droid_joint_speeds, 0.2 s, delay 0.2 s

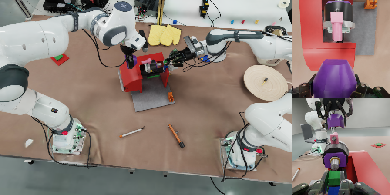R joints -43 62 79 -127 29 149 -110, 400 -47 236, -34 91 -25, 94 34 -5, 22. L joints -20 -14 -28 -127 -6 116 28, 322 166 305, 0 2 -100, -94 -33 -1, 66. Camera -283 28 1110, 44 3 -90, 9 -100 1

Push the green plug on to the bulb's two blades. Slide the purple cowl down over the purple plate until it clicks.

[0.00, 0.00, 0.00, 0.00, 0.00, 0.00, 0.00, 1.00, 0.00, 0.00, 0.00, 0.00, 0.00, 0.00, 0.00, 0.70]
